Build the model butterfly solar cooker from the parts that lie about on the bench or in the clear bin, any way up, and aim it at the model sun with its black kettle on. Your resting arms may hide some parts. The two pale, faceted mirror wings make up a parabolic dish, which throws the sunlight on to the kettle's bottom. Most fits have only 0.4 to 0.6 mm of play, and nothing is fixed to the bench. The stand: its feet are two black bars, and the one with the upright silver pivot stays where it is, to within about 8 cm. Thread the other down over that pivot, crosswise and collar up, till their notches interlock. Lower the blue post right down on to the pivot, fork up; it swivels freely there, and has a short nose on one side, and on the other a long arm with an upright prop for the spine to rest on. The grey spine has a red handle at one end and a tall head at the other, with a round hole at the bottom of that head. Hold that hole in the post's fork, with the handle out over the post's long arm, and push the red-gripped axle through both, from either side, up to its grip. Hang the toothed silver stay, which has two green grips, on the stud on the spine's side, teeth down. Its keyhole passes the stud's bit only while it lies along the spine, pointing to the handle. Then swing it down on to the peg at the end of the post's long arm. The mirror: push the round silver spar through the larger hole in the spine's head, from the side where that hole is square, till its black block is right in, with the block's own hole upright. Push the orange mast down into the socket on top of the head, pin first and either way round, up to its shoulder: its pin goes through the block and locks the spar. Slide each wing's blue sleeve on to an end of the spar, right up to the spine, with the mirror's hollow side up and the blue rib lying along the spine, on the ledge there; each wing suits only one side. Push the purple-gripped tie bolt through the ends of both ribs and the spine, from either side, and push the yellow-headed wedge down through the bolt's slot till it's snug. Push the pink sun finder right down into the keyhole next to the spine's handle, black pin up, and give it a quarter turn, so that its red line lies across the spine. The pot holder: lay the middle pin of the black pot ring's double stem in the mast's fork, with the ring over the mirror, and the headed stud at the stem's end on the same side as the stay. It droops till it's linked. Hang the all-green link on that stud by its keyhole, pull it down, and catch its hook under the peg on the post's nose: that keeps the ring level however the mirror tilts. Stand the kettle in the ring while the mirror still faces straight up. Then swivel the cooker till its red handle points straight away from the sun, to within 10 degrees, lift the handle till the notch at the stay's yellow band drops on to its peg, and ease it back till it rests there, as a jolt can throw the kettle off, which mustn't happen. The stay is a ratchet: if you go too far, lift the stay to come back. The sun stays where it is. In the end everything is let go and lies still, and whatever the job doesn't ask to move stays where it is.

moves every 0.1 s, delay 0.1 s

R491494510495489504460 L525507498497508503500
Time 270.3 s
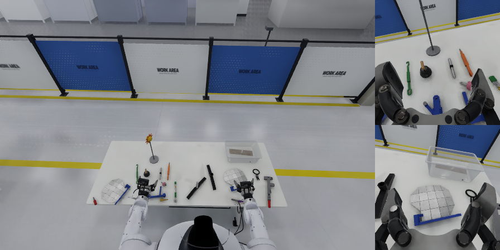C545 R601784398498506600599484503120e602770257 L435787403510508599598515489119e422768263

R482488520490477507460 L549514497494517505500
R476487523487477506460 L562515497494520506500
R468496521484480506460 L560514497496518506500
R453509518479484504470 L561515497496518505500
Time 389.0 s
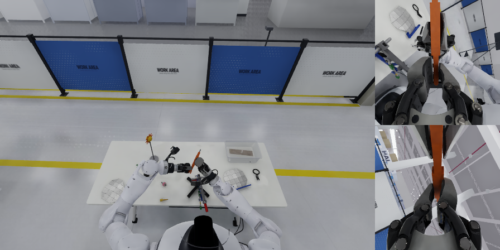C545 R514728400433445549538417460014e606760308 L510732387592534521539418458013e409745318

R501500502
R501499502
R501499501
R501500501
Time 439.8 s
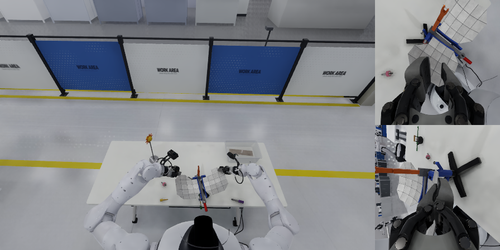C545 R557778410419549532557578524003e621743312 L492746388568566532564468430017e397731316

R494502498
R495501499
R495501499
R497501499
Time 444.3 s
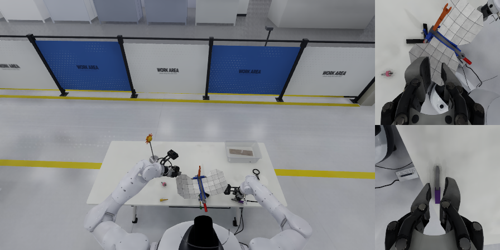C545 R590821378481598506529500596024e631737304 L492746388568566532564468430017e397731316

hold
R500510500
R498520500501501500500
R497523498
R498521497
R499515499
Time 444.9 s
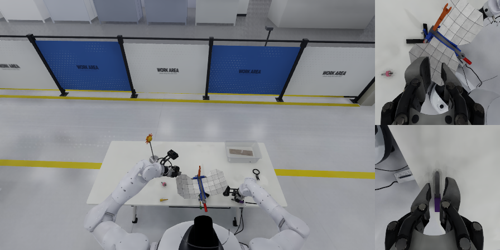C545 R589827379481598507530499595024e630739304 L492746388568566532564468430017e397731316

R499511499
R499507500
R499505499e500496504
R500503500500500501476e501495504
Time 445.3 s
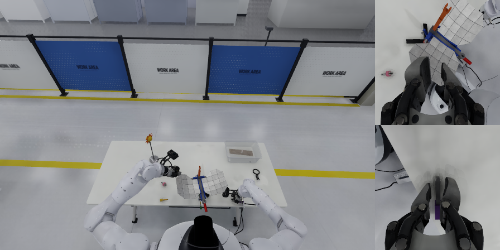C545 R589831378481598507530499595024e628741305 L492746388568566532564468430017e397731316

R502500500500500500476
R502500500500500499487
R501500500500500500494
R500500500500500500493
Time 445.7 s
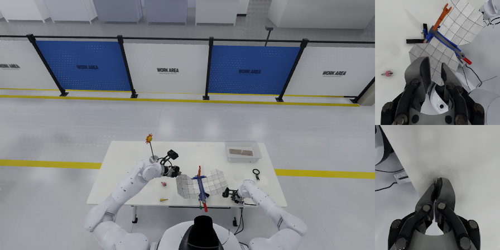C545 R589832378480598507530499595008e629739306 L492746388568566532564468430017e397731316

R500500500500500500493
R500489500
R500479500
R499476503
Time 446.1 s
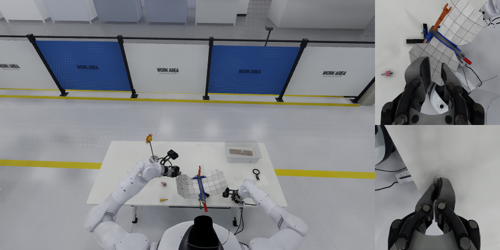C545 R589830378481598506530500595008e629739305 L492746388568566532564468430017e397731316

R499479503
R499485502
R499489502
R499494502
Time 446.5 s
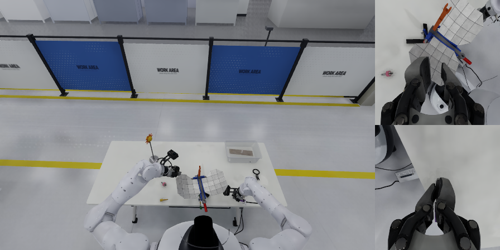C545 R589823378481598506530500595008e631736305 L492746388568566532564468430017e397731316

R499497502
R500498502
R500498502
R499498501
R499498501
hold
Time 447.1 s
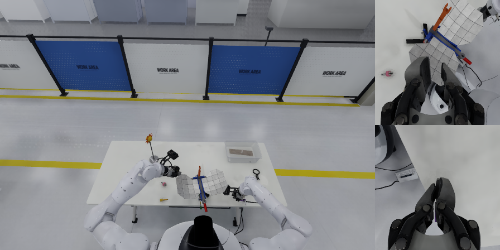C545 R589822378480598507530499595008e631736305 L492746388568566532564468430017e397731316

hold
hold
R505492525504508507493 L495506503495496489517
R511484549509515515493 L490512507491492477517
R515476557511519518493 L481519508487489475511
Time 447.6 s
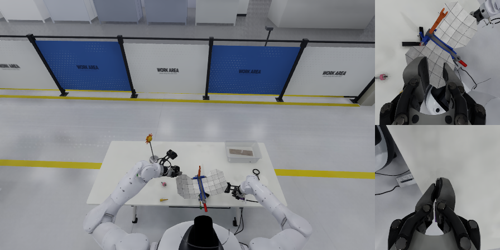C545 R589820384473596512536498593008e631736305 L492746388575559532561458433028e397733313

R513474552510519519493 L481518506485490476500
R507469546510519521493 L483512504484491477500
R505466542509519521493 L484509502482491477500
R502462534507518522493 L486503499481492479500
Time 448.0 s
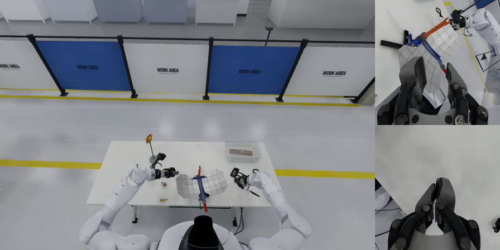C545 R593807405454581536561499580008e631736306 L487750390588536531547425453034e394738303

R498458529506518523493 L487501497480493480500
R493453522505517524493 L489496495479494481500
R489450517505516524493 L490495494477495481500e501510486
R482446511504515524493 L494490492476496482500e502509487
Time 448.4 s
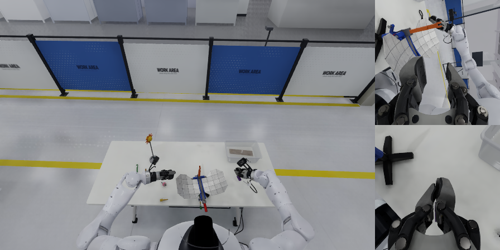C545 R591789416442559556577517562008e632735303 L483748388593519531525405483034e393740297

R478444506503514525493 L497488490476496483500
R473443499502512525493 L501485489476498484500
R470444494502512525493 L503485488475499485500
R465445488502511526493e504506480 L506484490475499486500
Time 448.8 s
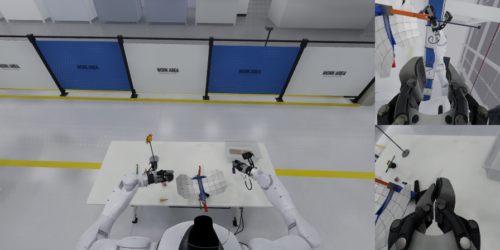C545 R583765419439533572577544546008e635735296 L482742384595507530501402520034e393743293

R461448483501509526493e502510482 L509484490475500486500
R459451480501509527493 L514485491474500486500
R457452477502508527493 L517486493474501487500
R453459473503507527493 L521488495474502488500e515519503
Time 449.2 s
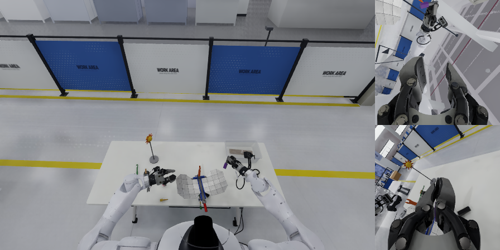C545 R569744414444508582562570536008e636739290 L487736380596500529483419556034e395746291

R451463471503507528493 L524489499474502488500e517519506
R450473469503506529493 L527490502476502488500
R450477468505505529493 L528495503478502490500
R449489468505504529493e449553492 L523498503485502493500e506501513
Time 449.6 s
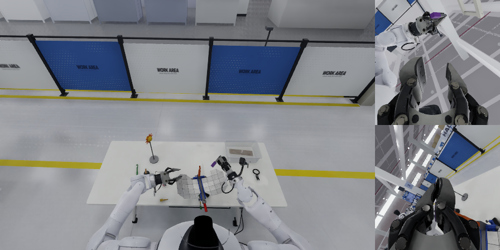C545 R550729404456481588534587536008e627751287 L496733380596495528474449582034e401752294

R448496468506503529493e439552490 L517499503490502495500e499495512
R450507471506503527493 L507502503495501499500
R452514474505503525493 L501502502
R462517481503501517493 L499501501
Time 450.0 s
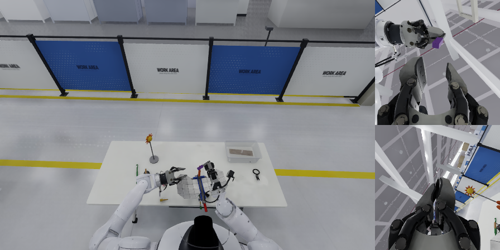C545 R531726392474456586501589546008e606769285 L502732381596493526473461588034e402752298

R472515487502500511493 Le492490502
R488509494501501505493 Le492490501
R494505498 L499502500
R499502500 L499500501
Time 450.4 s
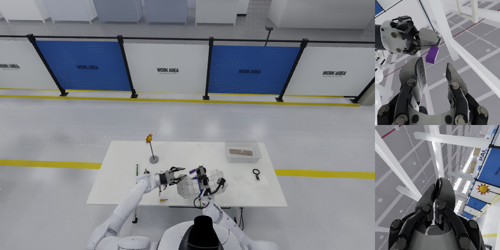C545 R523730388482450585489587549008e594774283 L502732381596493526473461588034e401750298

R498501499
hold
hold
hold
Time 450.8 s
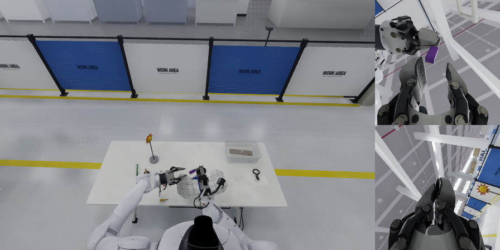C545 R523730388482450585489587549008e594774283 L502732381596493526473461588034e400750298

hold
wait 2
L509500499506493500500
L518499498511486499500
L522499493510489499500
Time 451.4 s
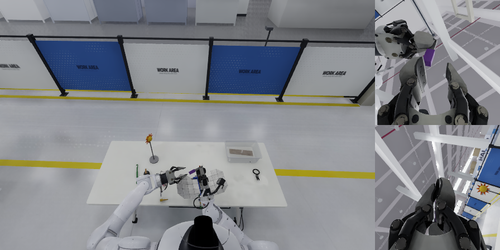C545 R523730388482450585489587549008e593774283 L503732383594492534466455583034e401751297

L520499493507492499500
R495501498 L518497495504496498500
R491502497499497499493 L516497495
R489503496499496499493 L512496496
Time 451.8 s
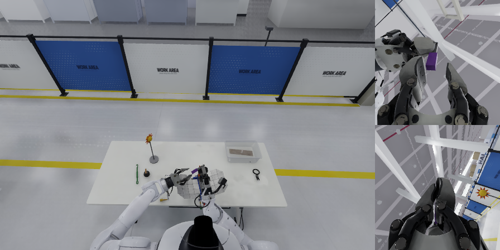C545 R524730389483450585490587549008e593774283 L509732382589488543457449574034e404755294

L506497501
L503498501501500500466
L501499501501500501466
L500499501501499500478
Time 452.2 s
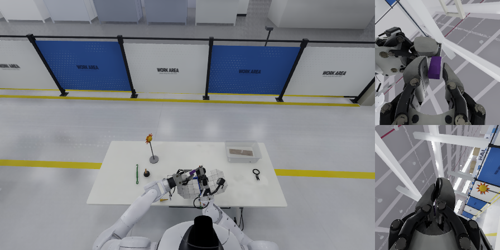C545 R522730388482451585489587548008e593774283 L512732381590487542458449575020e406757295

L499499502501499500483
L499499502500499500483
L499499502500500500483
hold
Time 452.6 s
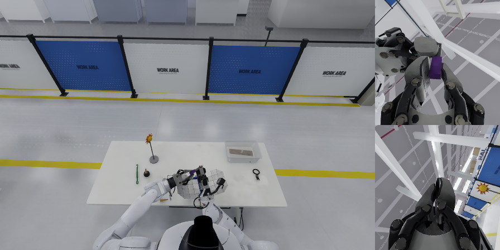C545 R522730388481451585489587548008e594774283 L512732381590487542458448574018e406757295

hold
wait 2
R500500500500500500514
R500500500500500500511
R500500500500500500509
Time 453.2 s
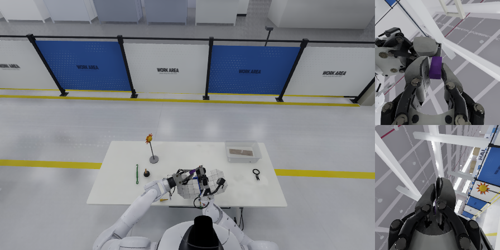C545 R522730388481451585489587548013e594774283 L511731382589487543457448574018e406757295

L502501497
L502501497
L502501497
L501501498
hold
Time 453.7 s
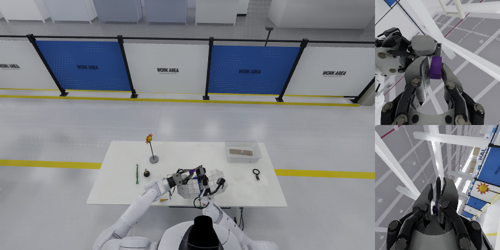C545 R522730388481451585489587548018e594774283 L512731382590487543457448574018e406757296

R502504493
R503507488
R502509486
R500505491
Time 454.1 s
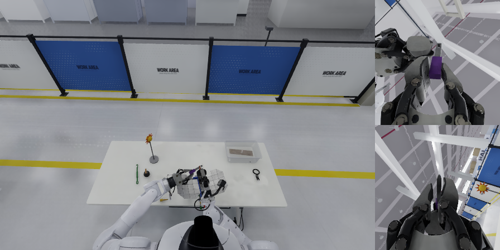C545 R523731385482450585489587548018e595774281 L512731382590487542457448574018e406757295

R500505493
R500504493
R500505492
R500504492
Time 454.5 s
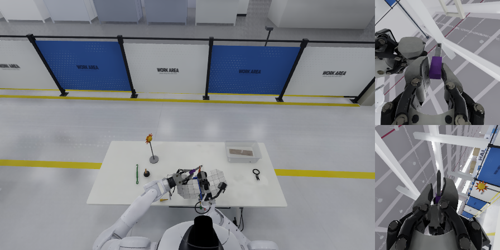C545 R524733382482450585489587548018e596774278 L512731382590487542457448574018e406757295

R499504494
R499504495
R500504494
R500503495
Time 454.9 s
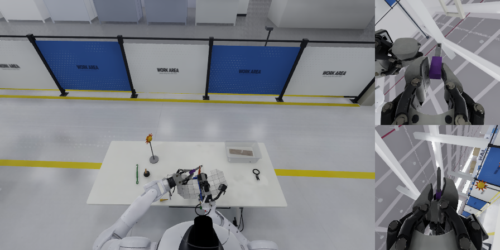C545 R524734380482450585489587548018e597774277 L512731382590487542457448574018e406757295

R499502498
hold
hold
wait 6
R508514494499500496517 L505491513495500507490
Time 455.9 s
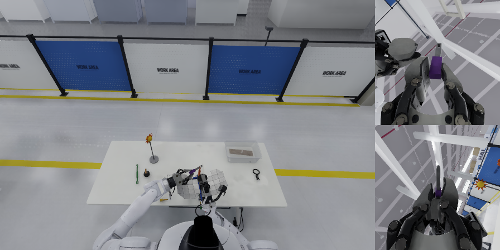C545 R524735380481451585489587548018e599773275 L512731382590487542457448574018e406756297

R515528488497499492517 L509482526490501515490
R521536484495498488511 L509470530491501517490
R523533483495497487500 L509470529491501517490
R524532481494497484500 L509477521489501517490
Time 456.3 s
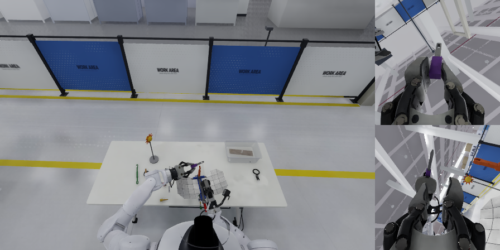C545 R530746375474457587499590544034e609768270 L515727390590513541469453583018e409751310

R524531479492497482500 L507481515488501517490
R524532476490496480500 L503496498488501516490
R524532473490496478500 L499507484488500514490
R518531472489495477500e535455489 L494524467489500510490
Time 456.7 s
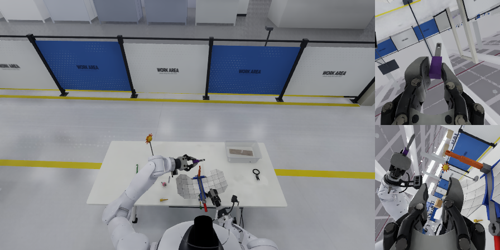C545 R540760365460478589522592533034e626754264 L517725392584541534480465591018e411740324

R512531473488495477500e527459493 L490531458491500506490
R504532475489495478500 L488542454492500502490
R497534476489495478500 L487545454494500500490e476516455
R489535479489495481500 L486547455494500498490e476514448
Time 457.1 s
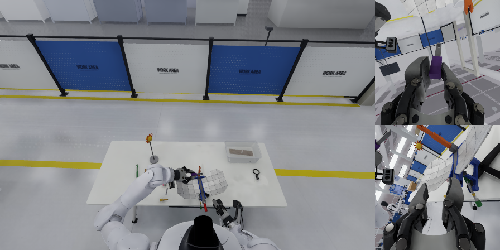C545 R544775355452508587551584520034e636740261 L513738376582550528483475595018e404740316

R483533482490496484500 L487547456494500497490
R482528489493497488500 L486552459495500495490
R482523494495498492500 L486554461495501493490
R486518501497499495500 L487556466494502490490
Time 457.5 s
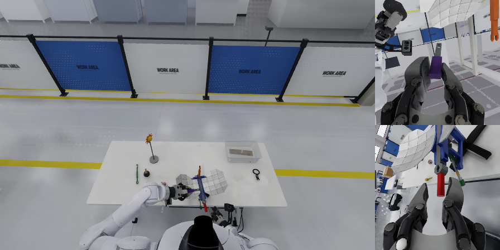C545 R537788349451530582567573513034e634743261 L508755359586545525482481596018e394743295

R488513505498499497500 L488554473494502488490
R491509508 L489552485494502486490
R492507509 L491548494495503484490
R493506509 L495544504496504482490
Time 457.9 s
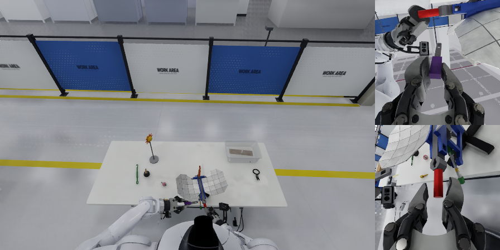C545 R533793351452534581570571512034e630750262 L505774350594528518485489598018e393745282

R494505509 L497540512496504481490
R496503507500500499474 L500534526497503483490
R497502506500500499474 L504530535498502485490
R498501503500500500484 L508520536499501491490e526515539
